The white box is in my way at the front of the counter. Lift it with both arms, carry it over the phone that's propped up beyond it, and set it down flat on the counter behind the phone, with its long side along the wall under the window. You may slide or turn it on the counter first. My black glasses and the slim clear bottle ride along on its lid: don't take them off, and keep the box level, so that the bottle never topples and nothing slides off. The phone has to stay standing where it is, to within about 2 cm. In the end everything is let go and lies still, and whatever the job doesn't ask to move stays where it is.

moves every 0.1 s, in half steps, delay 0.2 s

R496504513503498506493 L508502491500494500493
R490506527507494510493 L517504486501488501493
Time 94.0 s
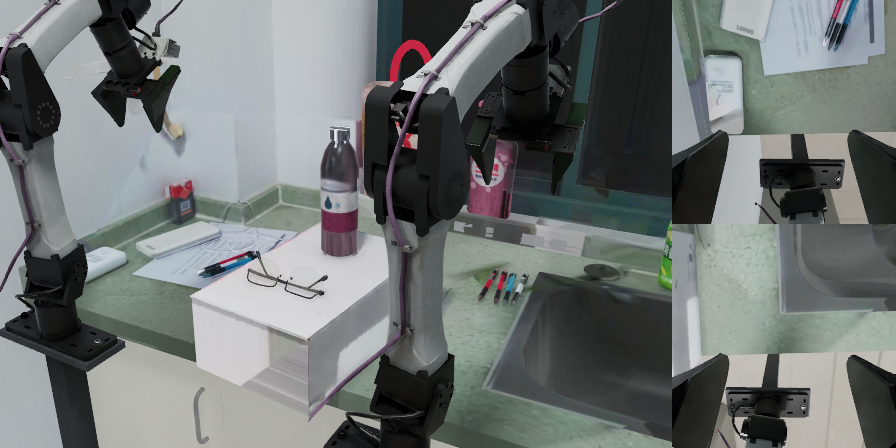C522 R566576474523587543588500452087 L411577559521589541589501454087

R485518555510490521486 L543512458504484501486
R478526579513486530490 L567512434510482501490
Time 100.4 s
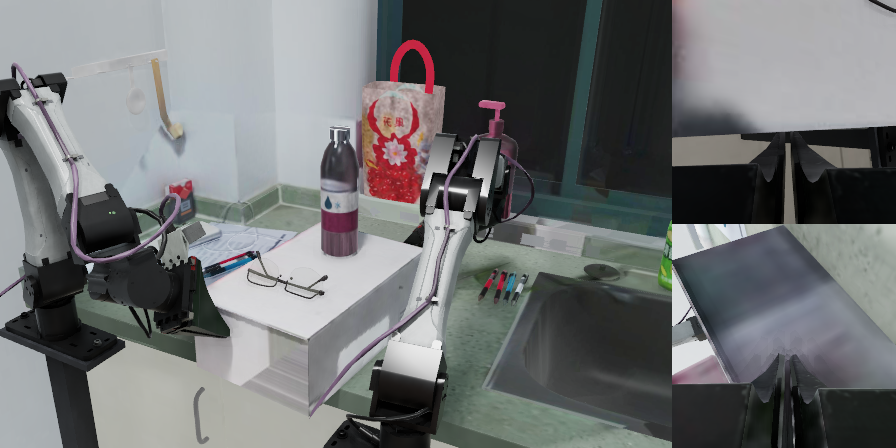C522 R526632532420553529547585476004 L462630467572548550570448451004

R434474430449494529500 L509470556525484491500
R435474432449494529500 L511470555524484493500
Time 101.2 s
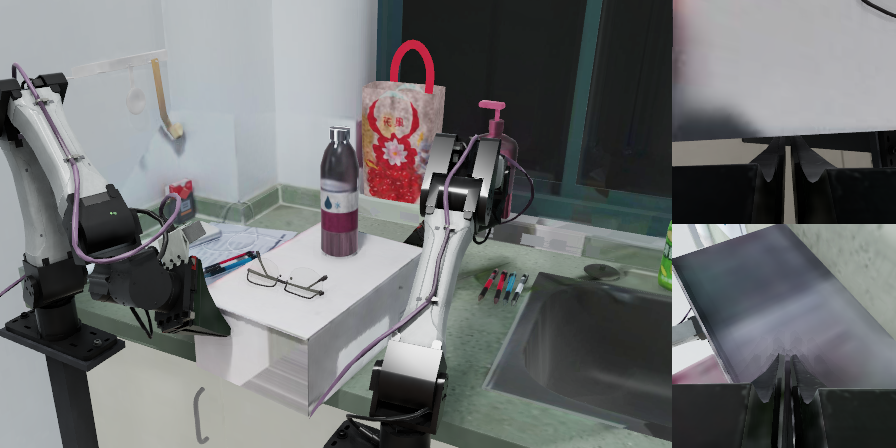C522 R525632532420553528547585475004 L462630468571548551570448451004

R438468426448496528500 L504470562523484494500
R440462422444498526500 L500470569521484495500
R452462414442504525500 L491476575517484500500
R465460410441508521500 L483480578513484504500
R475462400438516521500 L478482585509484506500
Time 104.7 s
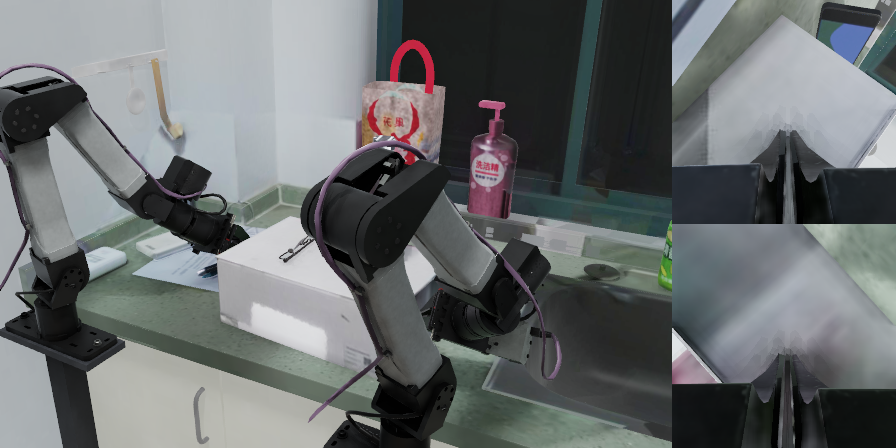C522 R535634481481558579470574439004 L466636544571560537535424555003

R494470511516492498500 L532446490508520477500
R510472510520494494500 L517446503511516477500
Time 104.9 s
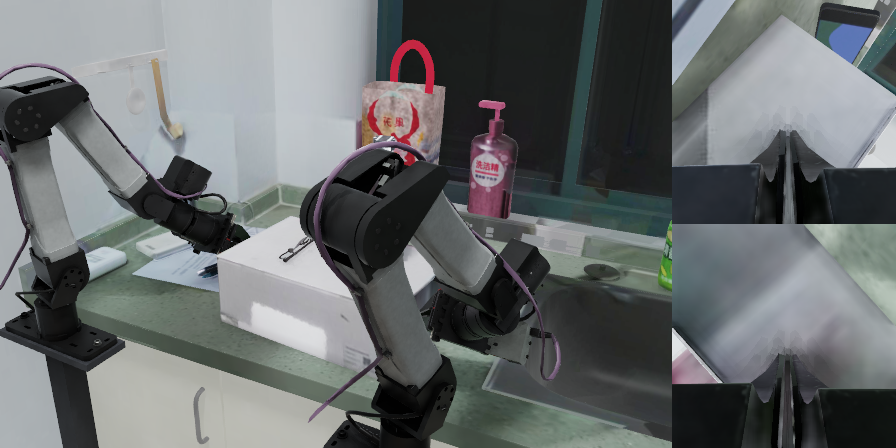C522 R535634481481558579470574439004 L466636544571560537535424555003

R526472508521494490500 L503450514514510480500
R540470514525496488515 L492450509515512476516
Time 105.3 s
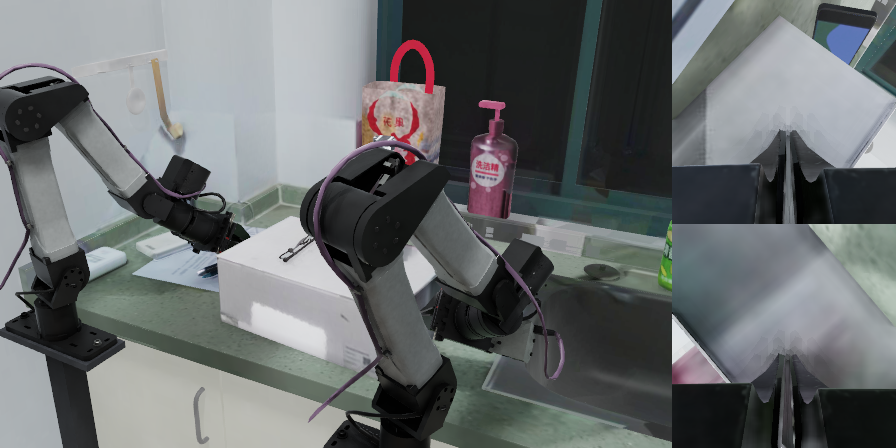C522 R538633482483555582472577443009 L465635546572558538533423555009

R560474542529500484519 L476462479521514476519
R549482547528500483528 L487476468517514477529
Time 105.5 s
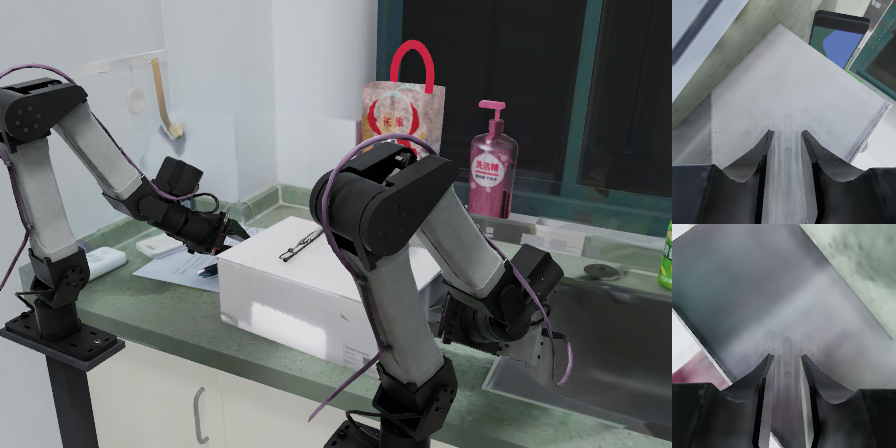C522 R542634482485552584472579446026 L461636546572557539531423555026

R543486550527502481518 L494488463514512480518
R526488542522500486522 L502486469512512481522
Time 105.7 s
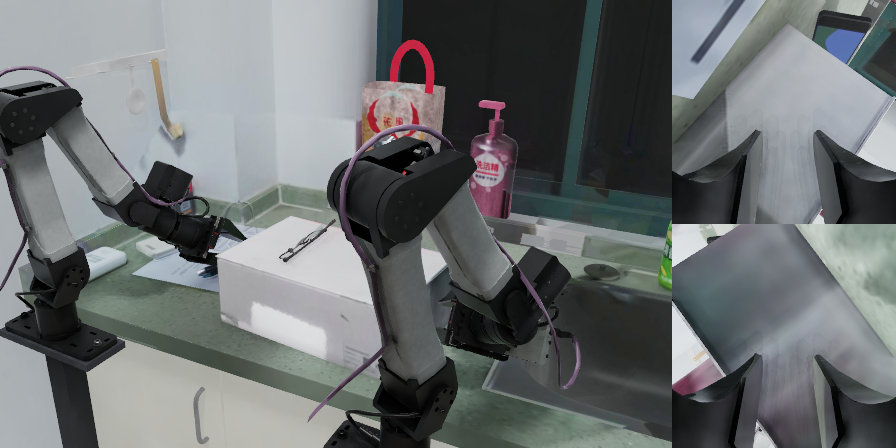C522 R545635485487550586474582449043 L458637543573556539530422555044

R512492531518500490512 L510480476510512481512
R497498517511498497507 L517474486508512483507
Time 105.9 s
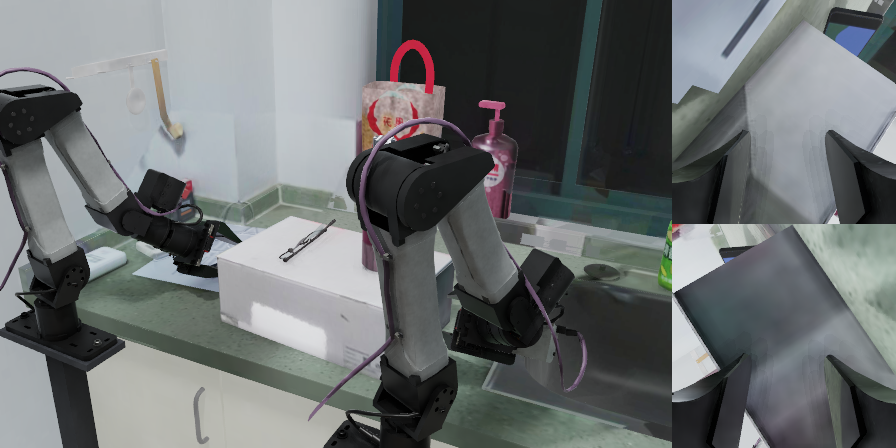C522 R548635488489546588476585453058 L456640540574556539530422555058

R489504506 L520476486507512484500
R490504502 L518476487505512486500
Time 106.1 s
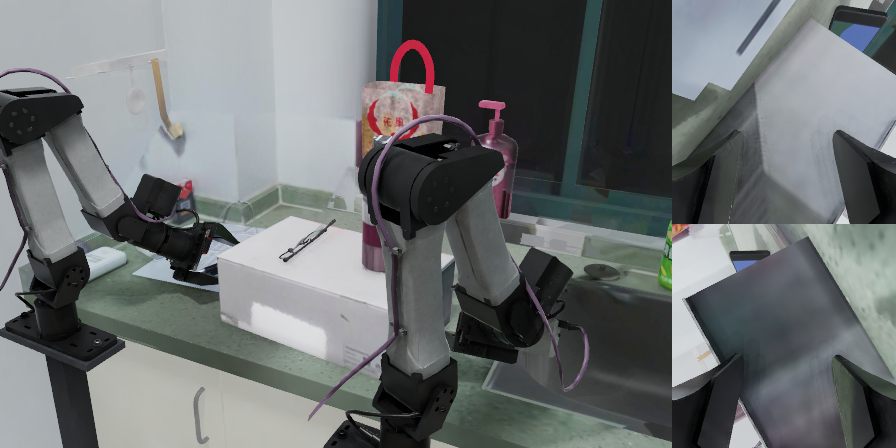C522 R549635490490543590478587456065 L456640540574554539529421554066

R492502500 L515476487507510487500
R493502502 L514474491507510487500
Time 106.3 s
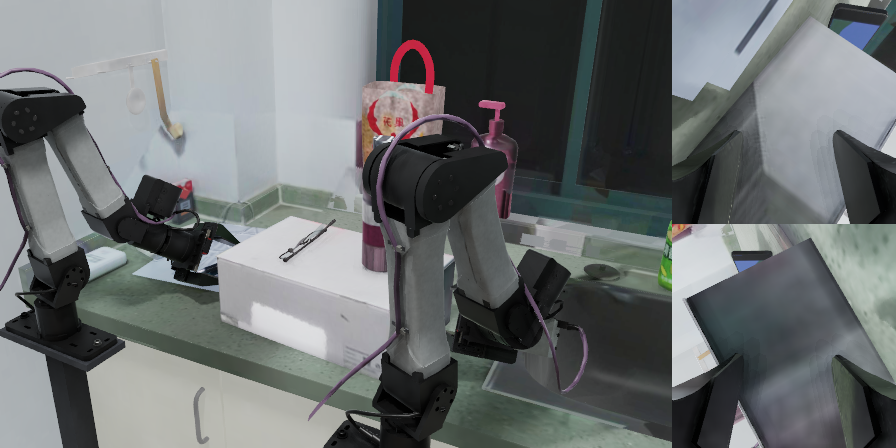C522 R549635490490542590478587457065 L456640540575554539529421554066

R492502500 L514474491507510487500
R492502500 L513474493507510487500
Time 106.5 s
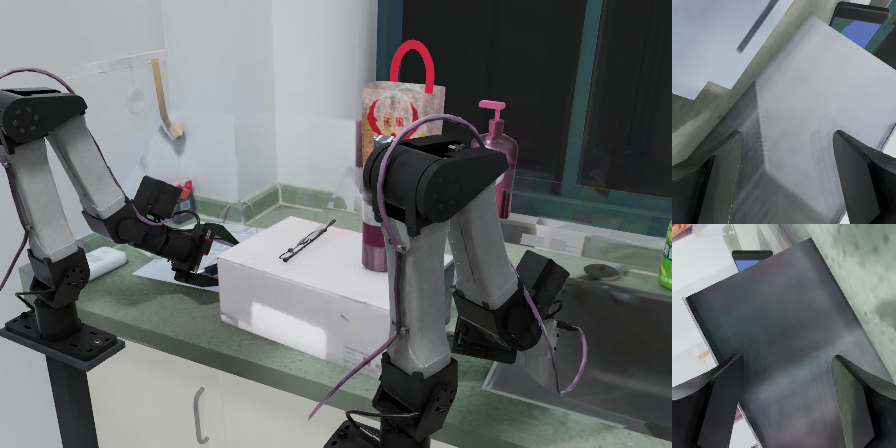C522 R549635490491542590479588457065 L457640539575554538530421554066

R490504499 L513474493507510487500
R490504499 L513476493506510489500
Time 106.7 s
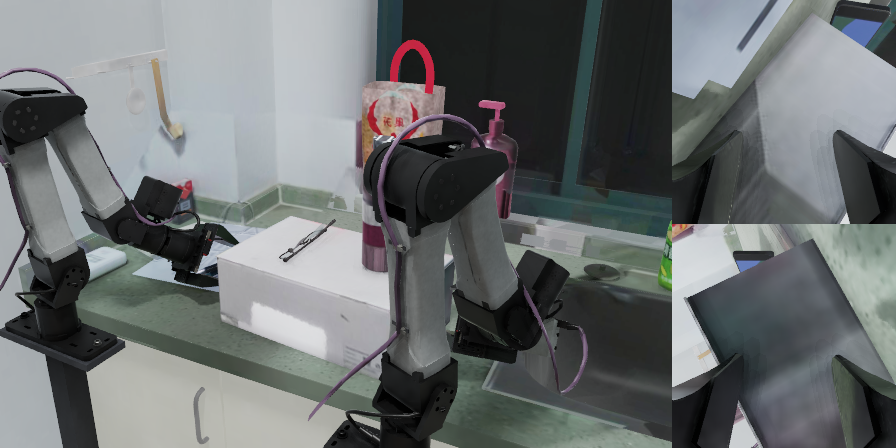C522 R549635490491542590479588457065 L457640539575554539529421553066

R490504499 L513476493506510489500
R490504499 L511476491506510489500
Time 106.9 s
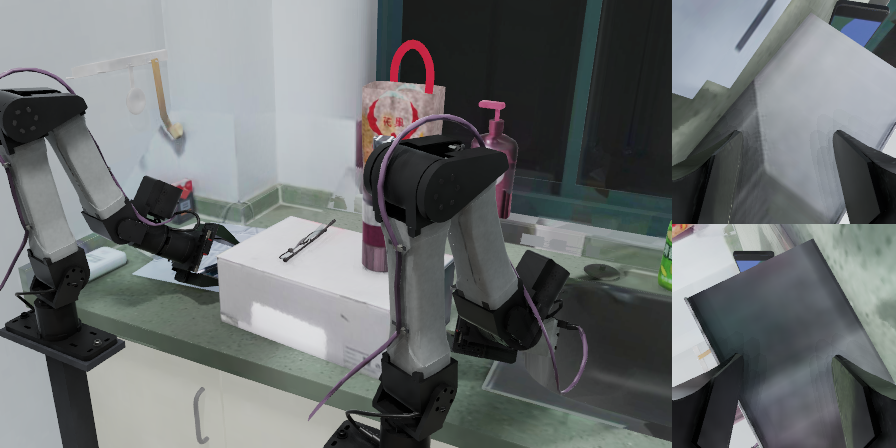C522 R549635490491542590479588457065 L457640539575554539529421553066

R490504499 L511476491506510489500
R493502499 L513476493506510489500
R494500500 L513476493506510489500
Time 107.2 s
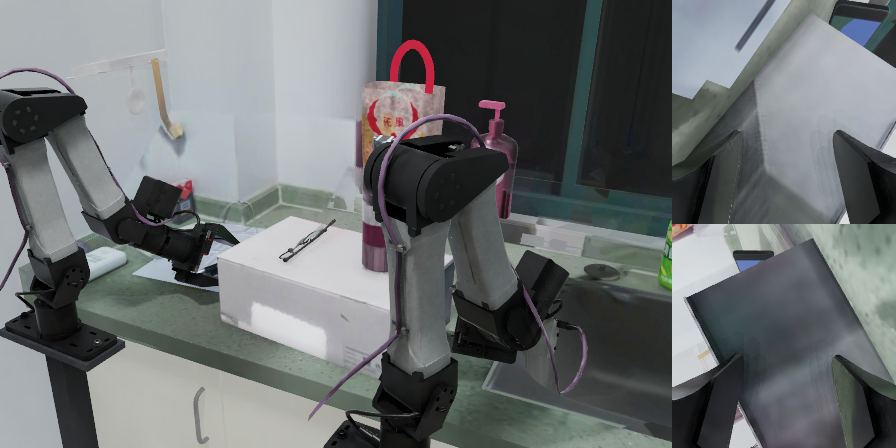C522 R548635490490542590478588457065 L457640539575554539529421553066

L513476493506508489500
L511476491506510489500
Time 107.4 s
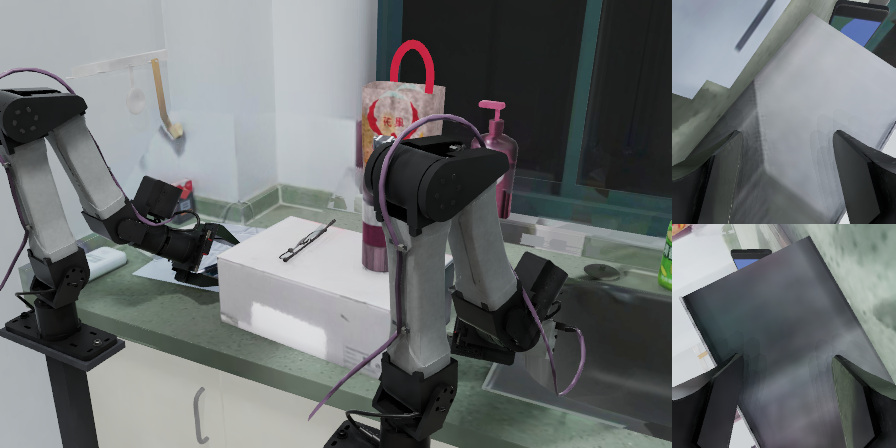C522 R548636490490542590478588457065 L457640539575554539529421553066

L511476491506510489500
L513476493506510489500
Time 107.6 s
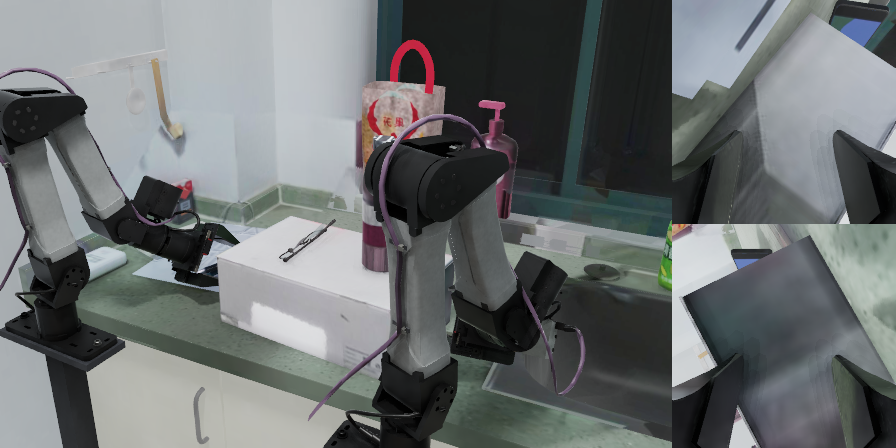C522 R548635490490542590478588457065 L457640539575554539529421553066

L513476493506510489500
L511476491506510489500
L511476491506510489500
L513476493506510489500
L513476493506510489500
L511476491506510489500
L511476491506508489500
L511476491506510489500
L513476493506510489500
R500494500501506499500 L527462498510520481500
R503488503503512497500 L538448504515530476500
R497488500503516497500 L547444509515538473500
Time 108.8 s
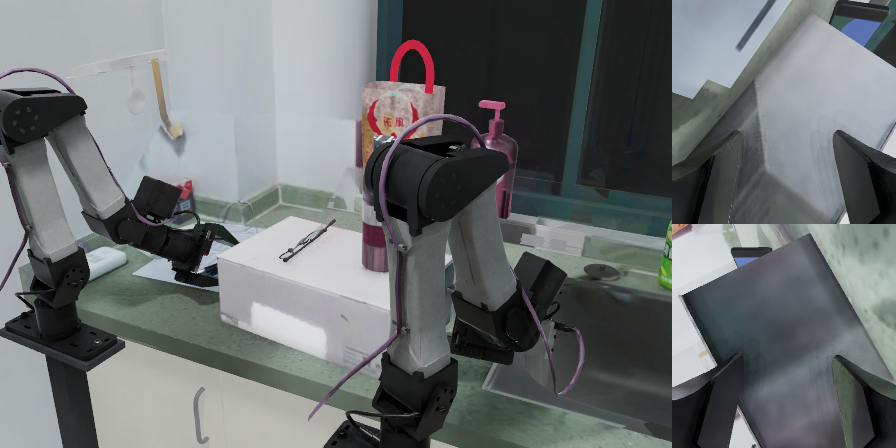C522 R547636490489541590478588457065 L457640539575554538529421553066

R501484501504520493500 L551434519521542470500
R504486501504520490500 L547438521521538470500
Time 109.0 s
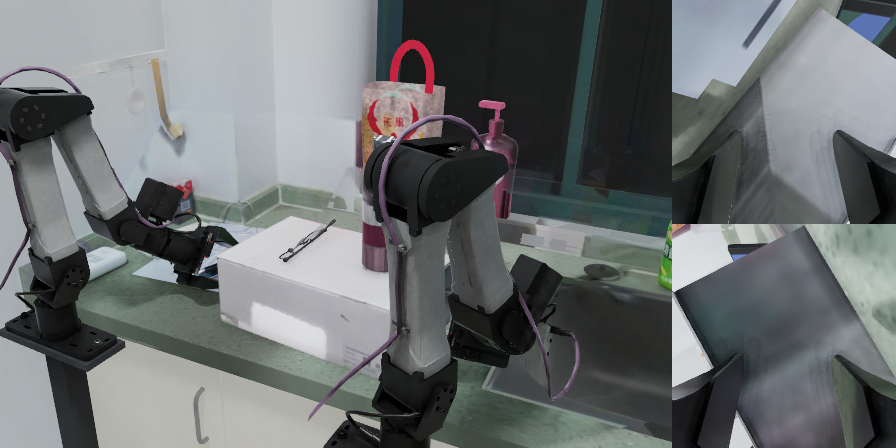C522 R545636489489542590475587457065 L459641539578553533531421554066

R507490501503520491500 L541446515519534474500
R507490507503516491500 L535454504515526479500
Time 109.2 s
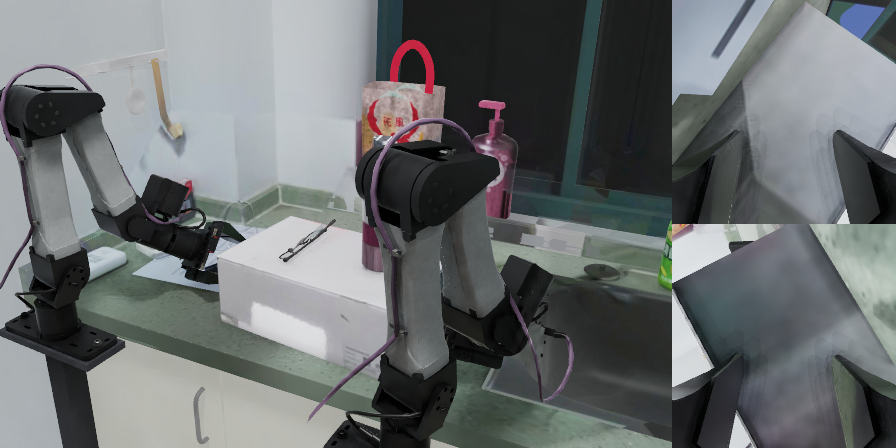C522 R543636489492541591474587458065 L462639542582549529530419551066

R506490511503512491500 L534458497514518483500
R496488513504504493500 L535456481512520481500
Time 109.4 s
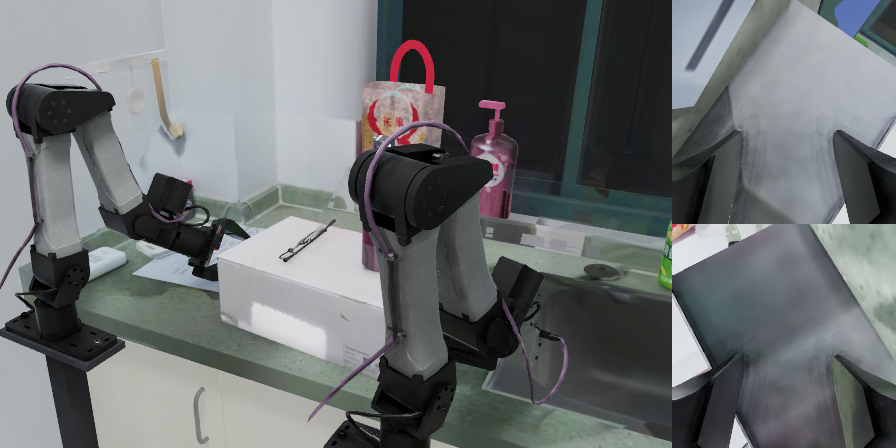C522 R542636489493541591473587459065 L464639542584548526531419550066

R485486510504496496500 L538456470511524480500
R459482505507482501500 L540450450508536477500
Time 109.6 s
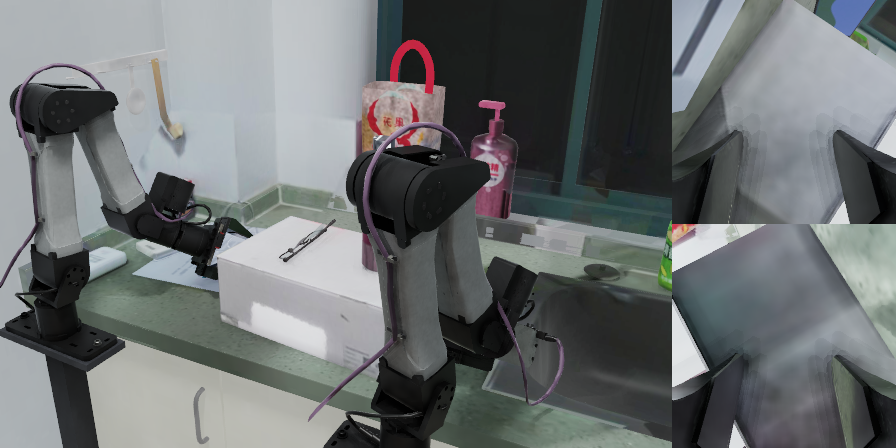C522 R541636489495541591473587459065 L464638542585547525531418549066

R435478501509470508500 L546442427507548473500
R411468494514456514500 L550424403505560466500
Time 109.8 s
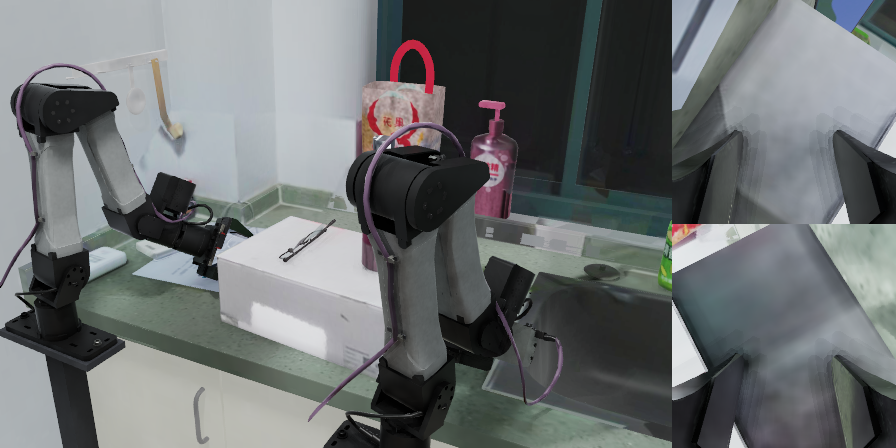C522 R541636489495542591473587459065 L465638542585546525531418548066

R388456489521442518500 L555408380505574458500
R384442490527438518500 L558392375508578452500
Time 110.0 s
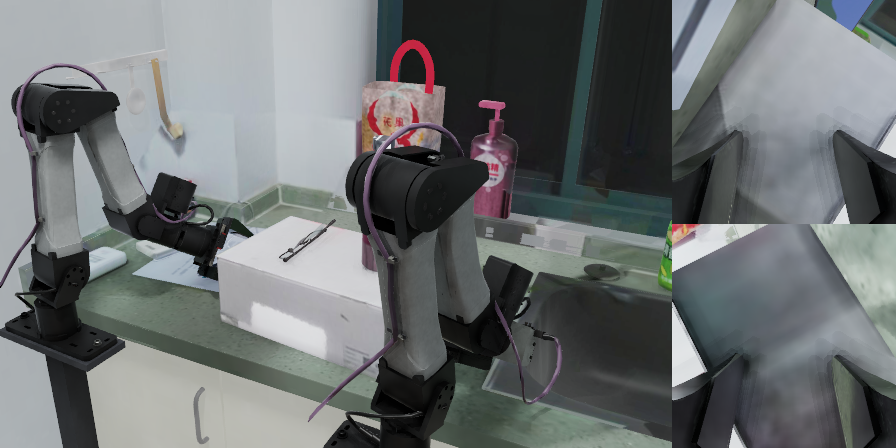C522 R541636490495542591473587459065 L465638542585546525531418548066

R378430490531432517500 L562374370513584446500
R380416492533430518500 L560356369515586442500
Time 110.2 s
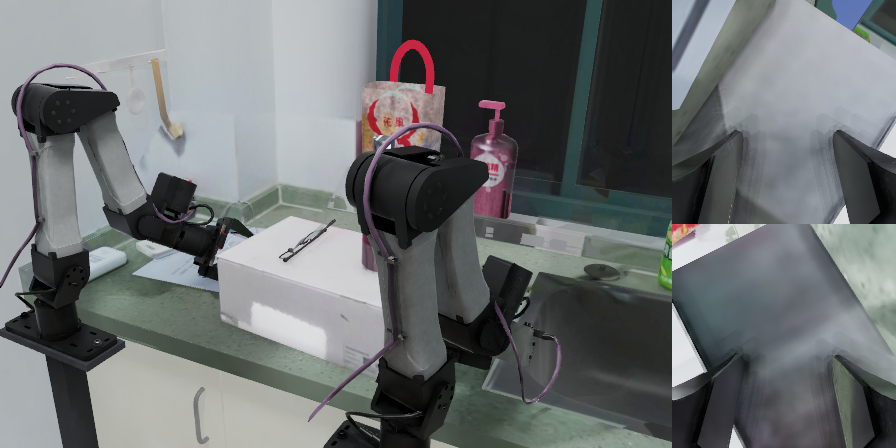C522 R541636490495542591473587459065 L465638542585546525531418548066

R378404493536428518500 L562338368516588440500
R380390495534428519500 L559328368515586442500
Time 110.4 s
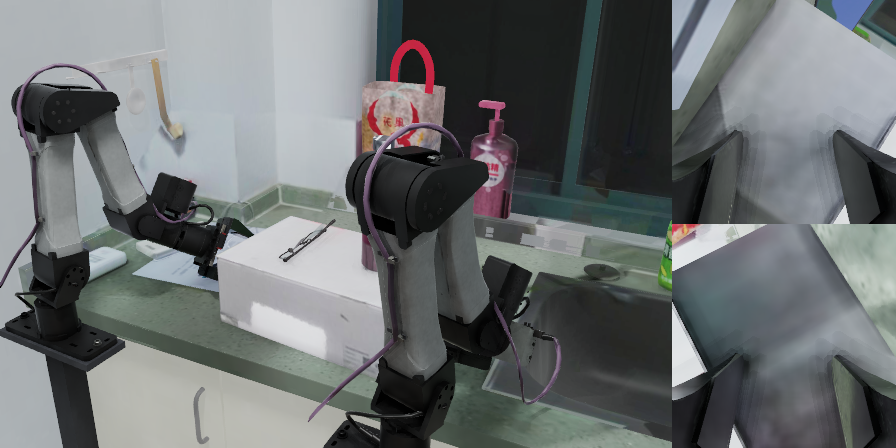C522 R541636490495542591473587459065 L465638542585546525531418548066

R383378497534428519500 L556318365515586442500
R385366500537428516500 L558306363516588440500
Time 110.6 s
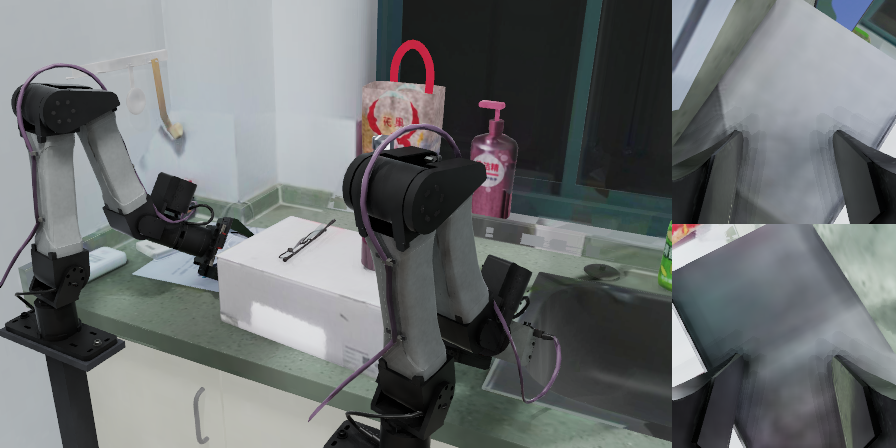C522 R540636489495542591473587458065 L465638542585547525531418548066

R387360501540428514500 L559302365516588440500
R387368499540428514500 L559310365518588439500
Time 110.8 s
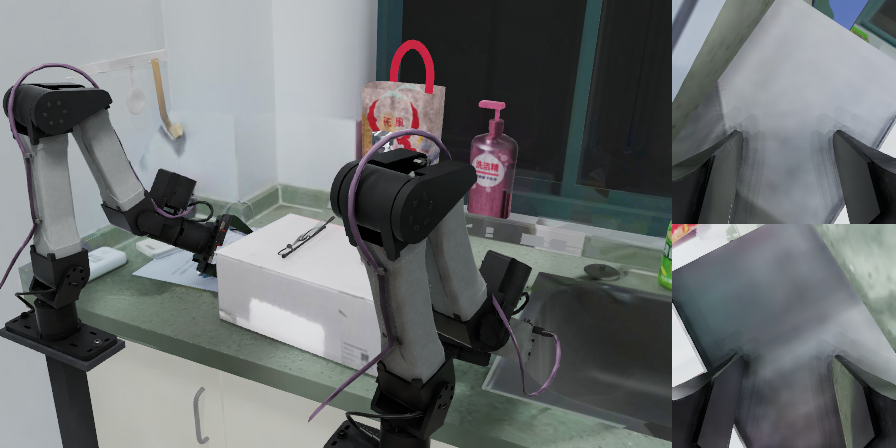C522 R540632490495542591473587459065 L465634542585547526531418548066

R385376497540428511500 L558320361518590439500
R384388496538428512500 L556332359516590440500
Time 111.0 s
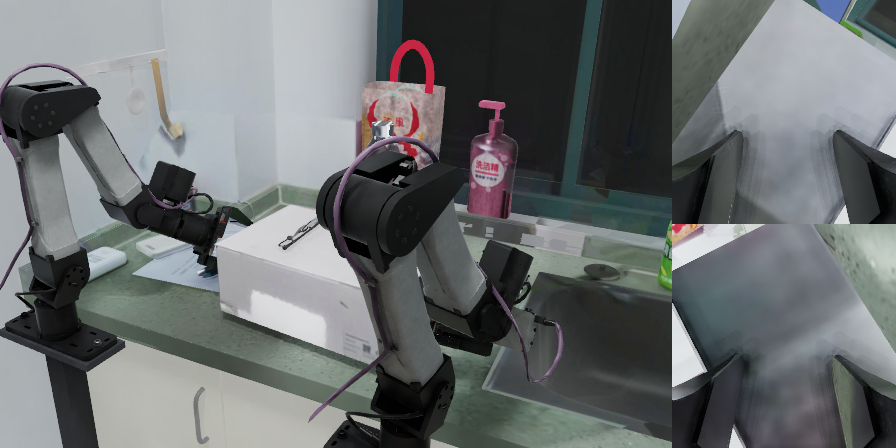C522 R541629490496540591474588460065 L465631542585545527530417547066

R384394496538428512500 L556336359516590440500
R385394497538428512500 L556336359516590440500
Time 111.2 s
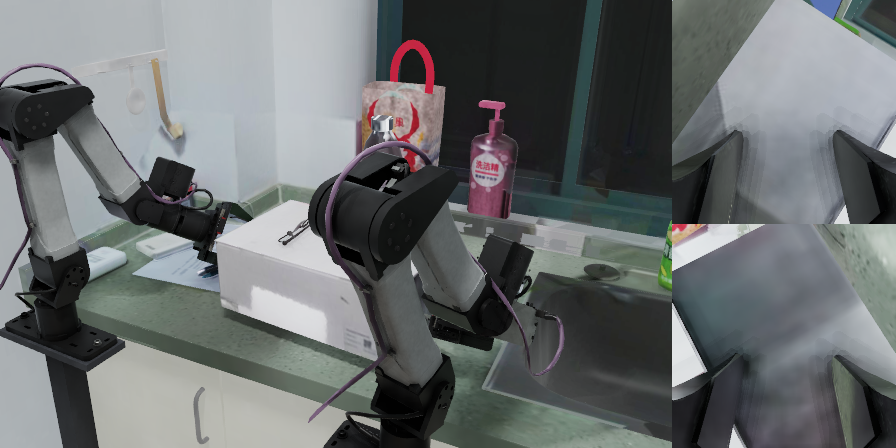C522 R541628490496540591474588460065 L465630542585546527530417547066

R385394497540428511500 L556336359518590439500
R385392497540428511500 L556334359518590439500
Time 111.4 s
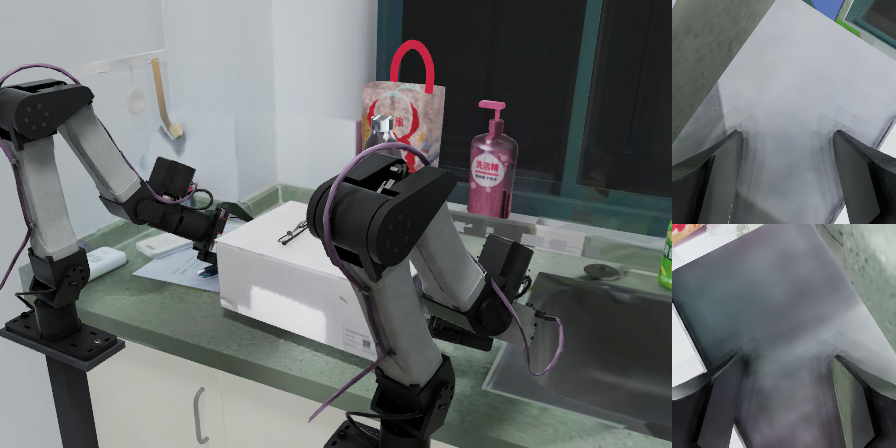C522 R541628490495541591474588460065 L465631542585546527530417547066

R387392499540428511500 L556334359518590439500
R387392499540428511500 L558334361518590439500
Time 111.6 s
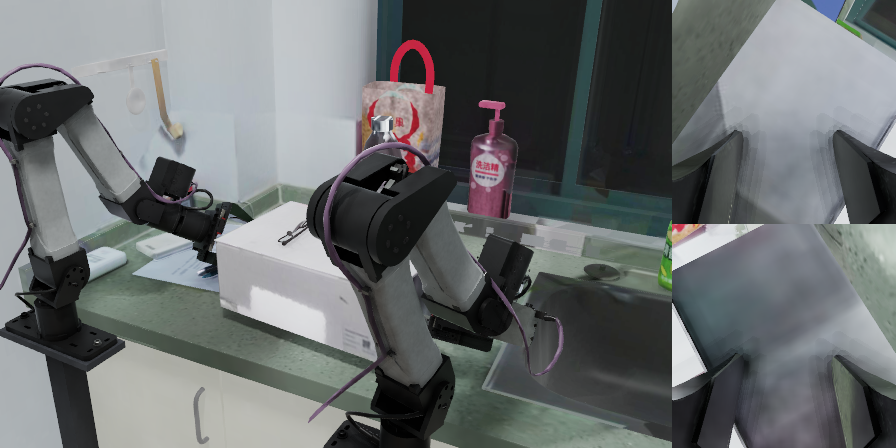C522 R541628490495541591473587459065 L465631542584546527530417547066

R387392499541428509500 L558334361518590439500
R387392499541428509500 L558334361519590438500
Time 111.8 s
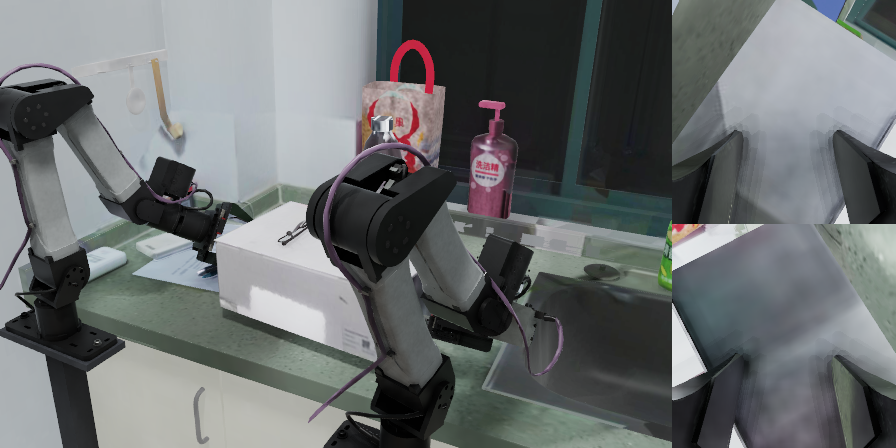C522 R540628490495541591473587459065 L465631542584547527530418548066

R387392499541428509500 L559332359519590438500
R388388497540428511500 L556330359515590439500
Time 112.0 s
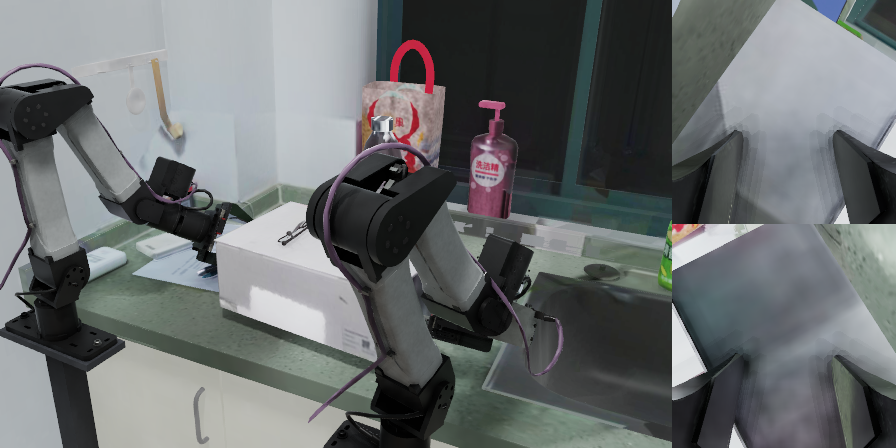C522 R540628490495541591473587459065 L465631542584547527530418548066

R390384496540428511500 L552326358513590440500
R395368504538430509500 L553310365512590442500
R400352514540432508500 L556298371512590442500
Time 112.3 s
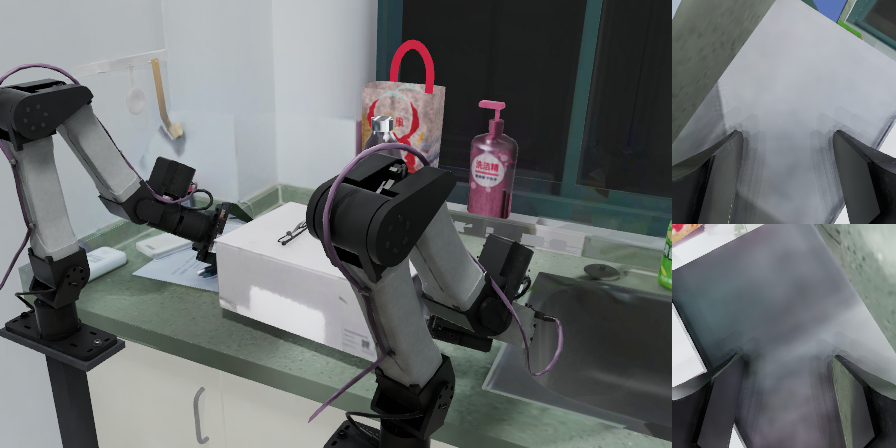C522 R540628490495542591473587458065 L465631542584547527531418548066

R409338539538434507500 L565288387511590440500
R415334559538434507500 L571286401511590440500
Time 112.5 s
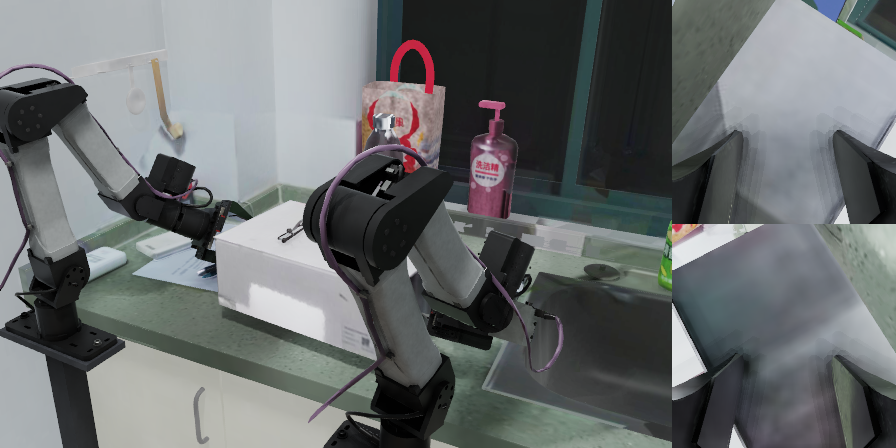C522 R541626491494542590473586458065 L465628543584548526531418549066

R421334587540432505500 L584292420509590442500
R424338607540430505500 L595300428509592445500
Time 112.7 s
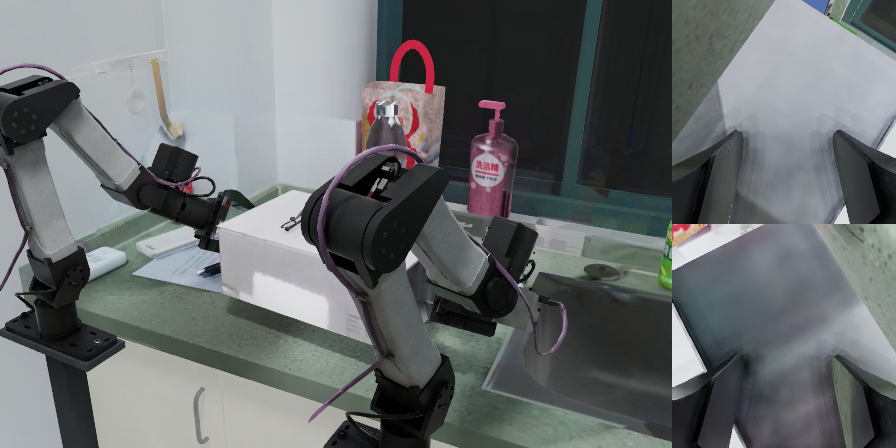C522 R543620495494541591474587459065 L467622547584547528530417548066

R424350624540430502500 L612316442508594446500
R420352637544428501500 L627322453511594446500
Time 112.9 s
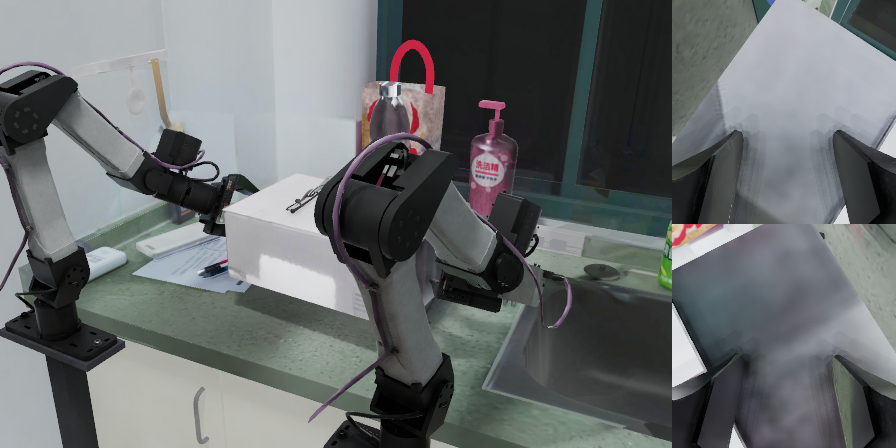C522 R546615503493541591476588459065 L469617552584546529528417548066

R411358643544426504500 L641330461512596445500
R402360647545424505500 L654334468515596445500
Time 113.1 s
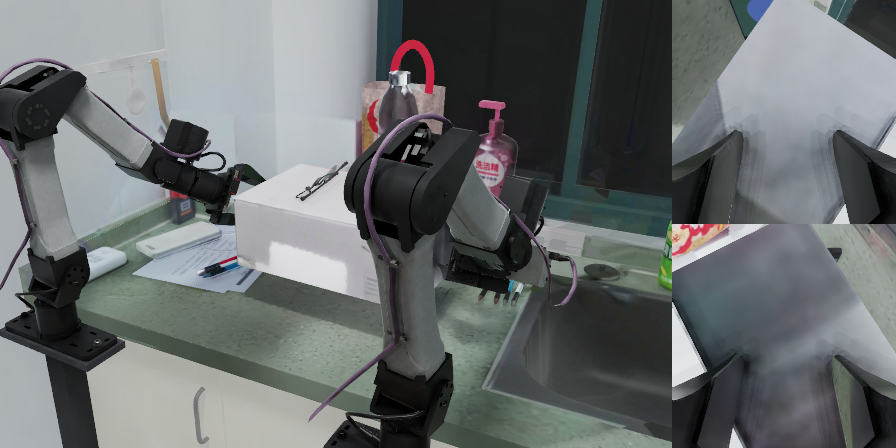C522 R551614513492542590476587457065 L472615559584546529528418550066

R380364646544418506500 L642338443513594443500
R363372643538416509500 L640336425512594445500
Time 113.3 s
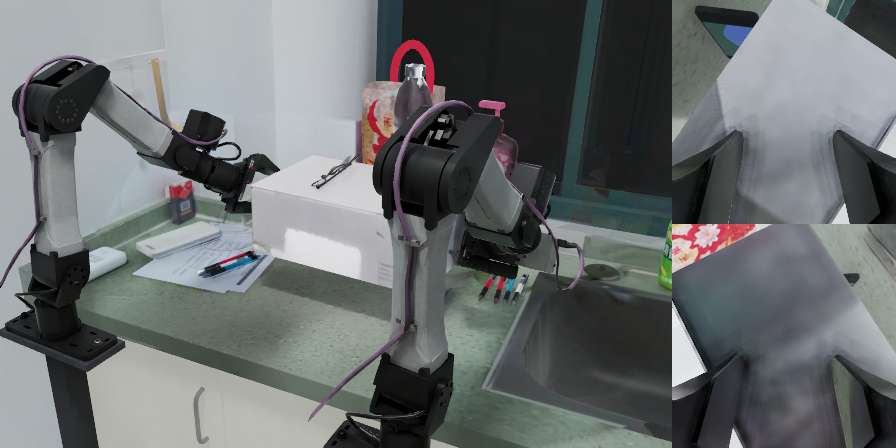C522 R558612524492542590475587458065 L480614572584546529528418549066

R351370639538414509500 L647336412512594445500
R335370635537412511500 L654338402511596446500
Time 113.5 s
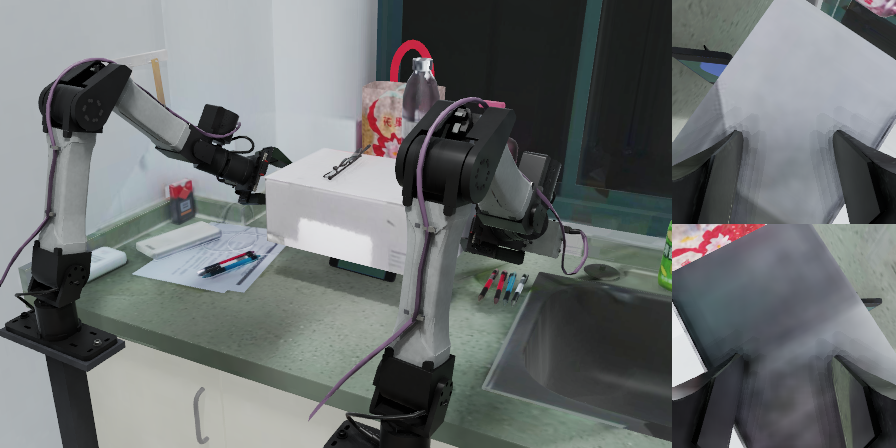C522 R562612535491541591476587458065 L484614583583546530528417549066

R319370625537412511500 L655336386511598446500
R306368619537412511500 L660336373511598446500
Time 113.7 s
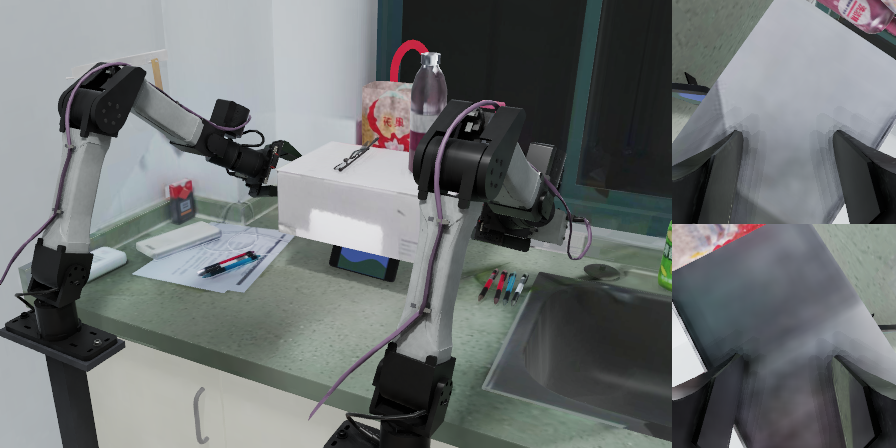C522 R567611546489541591477588458065 L488613592583546531527417549066

R292366605537414511500 L657338356511600446500
R282362598538414509500 L656336345511602446500
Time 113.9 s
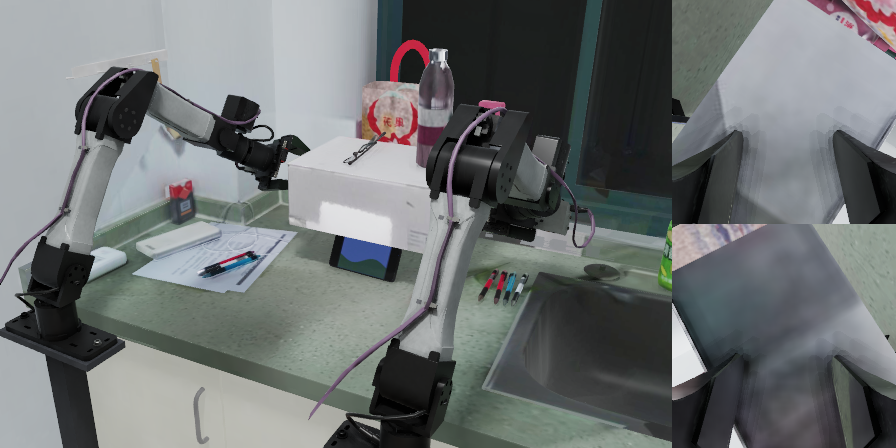C522 R572611555488541591477588458065 L492613600583546532526417549066

R269360585537414508500 L653336331512604448500
R262360581537414508500 L652334321512604448500
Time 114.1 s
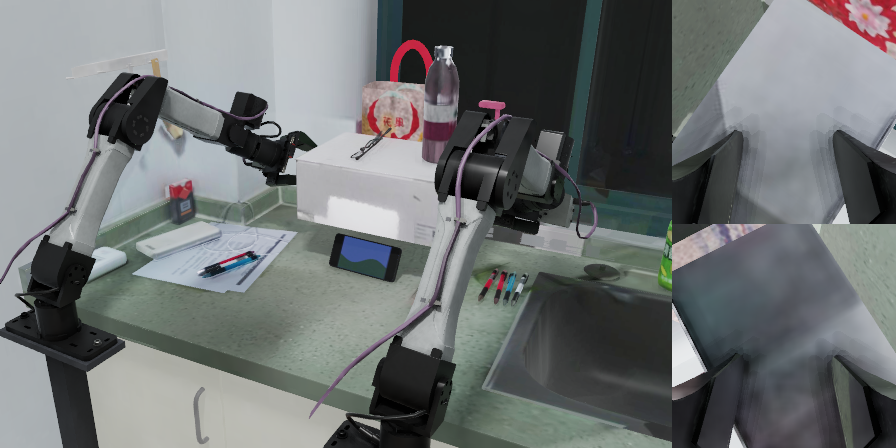C522 R575611562488540591477588458065 L495613607583545532526417549066

R252360568538414507500 L647334306512604448500
R248360561540414508500 L646334293513604446500
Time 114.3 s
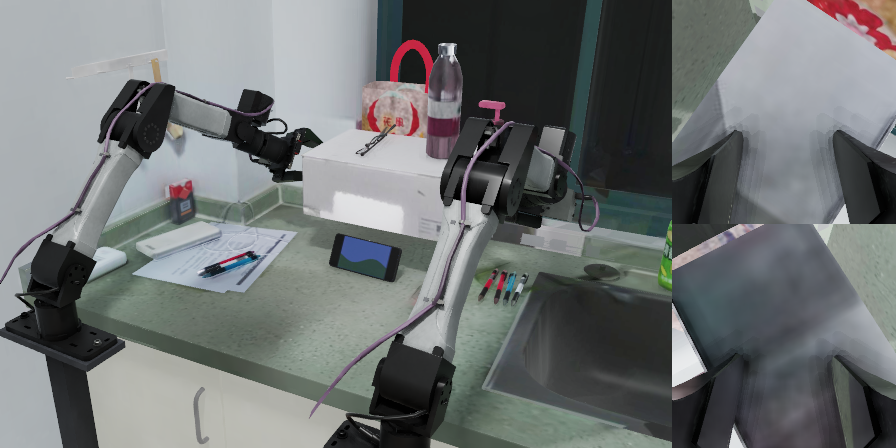C522 R577610567488540591478588458065 L498612612583545532526417549066

R240362549541414507500 L641334280515604445500
R238362543541414507500 L640334273516604446500
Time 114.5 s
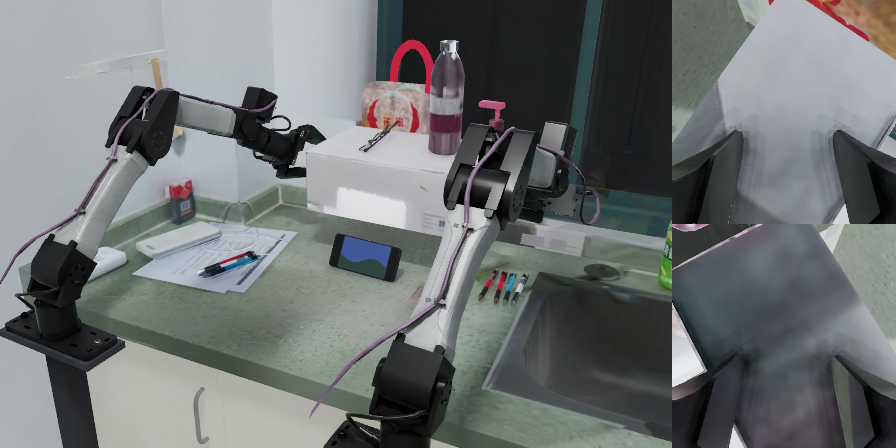C522 R579609570487540591478588458065 L499612616583545533526417549066

R233362533541414507500 L637332265516606446500
R233358530541414507500 L637330262516606446500
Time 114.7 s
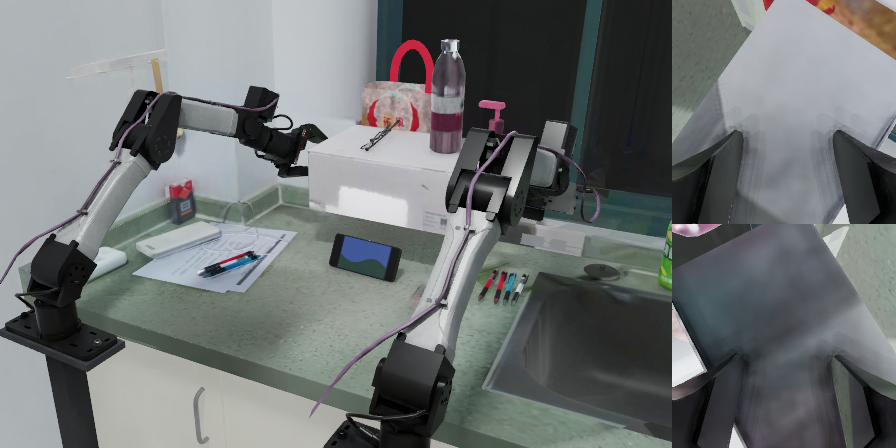C522 R579610572487540591478588458065 L499612617583545533526417549066

R230358528542414505500 L634330259518604445500
R230358528542414505500 L633332258516604443500
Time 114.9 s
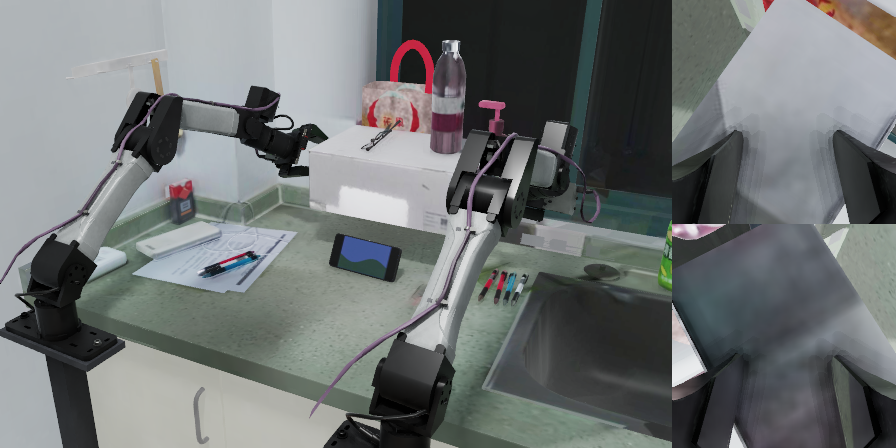C522 R579610572487540591477588458065 L500612618583545532526417549066

R232358526542414505500 L633332258516604443500
R232358526542414505500 L633332258516604443500
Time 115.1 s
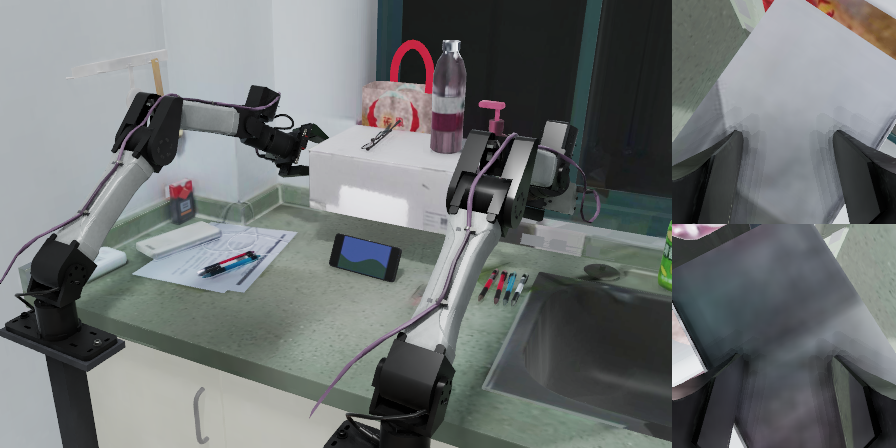C522 R579610572487540591477588458065 L500612618583546532526417549066

R232358526542414505500 L633332258516604443500
R230358528542414505500 L634332256516604443500
R232364523543410508500 L640332256522600443500
R230370519544404509500 L645332256526596442500
R233388522545402508500 L650350258526596442500
R234402523550400506500 L654362259527594440500
